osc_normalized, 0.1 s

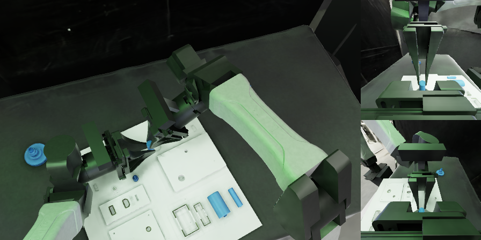R 412 -17 138, -11 83 -55, 99 13 0, 14. L 412 -4 103, 15 -98 -11, -99 -15 1, 14. Camera 166 9 772, 40 -15 -90, -32 -95 1

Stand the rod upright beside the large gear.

[-0.003, 0.000, -0.003, 0.000, 0.000, 0.000, 0.08, 0.002, 0.000, 0.004, -0.002, -0.007, 0.000, 0.73]
